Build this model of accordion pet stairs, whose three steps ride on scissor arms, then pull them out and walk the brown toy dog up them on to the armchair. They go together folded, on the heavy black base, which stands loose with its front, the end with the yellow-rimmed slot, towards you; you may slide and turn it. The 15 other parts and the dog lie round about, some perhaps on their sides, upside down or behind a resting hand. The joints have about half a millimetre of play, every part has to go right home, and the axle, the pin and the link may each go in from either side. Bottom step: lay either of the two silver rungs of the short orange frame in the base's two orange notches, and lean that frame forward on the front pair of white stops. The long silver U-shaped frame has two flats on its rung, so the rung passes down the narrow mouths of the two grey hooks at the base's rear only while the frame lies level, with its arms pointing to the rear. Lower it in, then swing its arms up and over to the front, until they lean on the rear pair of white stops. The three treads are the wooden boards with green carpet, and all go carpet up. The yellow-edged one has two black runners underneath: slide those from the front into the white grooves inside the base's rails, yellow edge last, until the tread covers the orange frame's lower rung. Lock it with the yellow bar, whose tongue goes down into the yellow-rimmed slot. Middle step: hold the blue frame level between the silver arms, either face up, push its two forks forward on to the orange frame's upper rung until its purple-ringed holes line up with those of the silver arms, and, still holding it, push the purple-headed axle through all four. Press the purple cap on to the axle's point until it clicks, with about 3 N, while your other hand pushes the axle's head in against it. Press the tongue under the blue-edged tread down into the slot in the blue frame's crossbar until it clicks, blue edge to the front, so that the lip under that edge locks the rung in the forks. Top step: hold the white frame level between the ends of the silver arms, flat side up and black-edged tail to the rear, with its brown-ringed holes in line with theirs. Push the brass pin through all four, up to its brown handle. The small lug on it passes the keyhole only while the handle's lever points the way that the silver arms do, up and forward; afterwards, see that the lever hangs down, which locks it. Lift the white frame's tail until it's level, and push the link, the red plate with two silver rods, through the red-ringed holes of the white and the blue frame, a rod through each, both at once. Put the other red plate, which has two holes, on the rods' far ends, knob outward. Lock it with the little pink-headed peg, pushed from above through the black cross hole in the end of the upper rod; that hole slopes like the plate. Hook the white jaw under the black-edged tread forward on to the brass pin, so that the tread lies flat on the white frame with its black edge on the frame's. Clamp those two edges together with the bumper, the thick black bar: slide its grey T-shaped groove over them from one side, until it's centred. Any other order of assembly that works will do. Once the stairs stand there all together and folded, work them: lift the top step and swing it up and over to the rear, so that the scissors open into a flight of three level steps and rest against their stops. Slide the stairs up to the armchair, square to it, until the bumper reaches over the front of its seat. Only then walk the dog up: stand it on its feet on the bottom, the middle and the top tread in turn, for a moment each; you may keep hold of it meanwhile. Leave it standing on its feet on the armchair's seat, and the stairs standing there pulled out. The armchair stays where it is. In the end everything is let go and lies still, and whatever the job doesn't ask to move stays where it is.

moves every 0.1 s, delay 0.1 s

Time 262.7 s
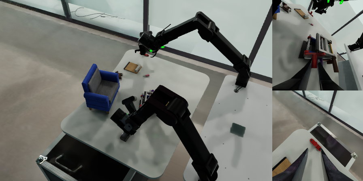C549 R516748548479568571596500528035 L510745434539538584580441490015

R501503499
hold
hold
hold
